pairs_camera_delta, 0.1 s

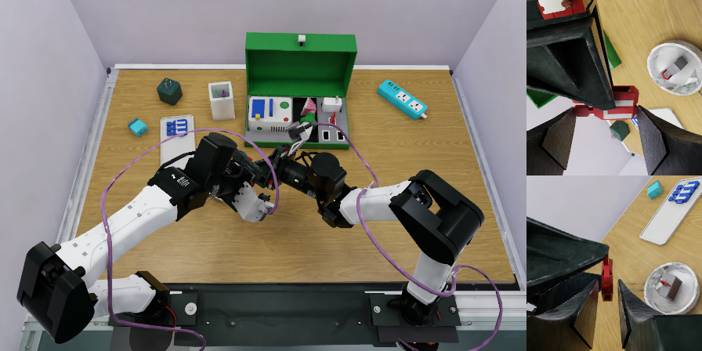R -38 -20 905, -87 -44 22, 34 -21 92, 19. L -58 -21 900, 49 -9 87, -50 79 36, 61. Camera 947, 0 -49 -87

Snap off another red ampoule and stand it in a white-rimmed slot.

R: position x=+0 y=+0 z=+0 grip=-19 | L: grip=-41
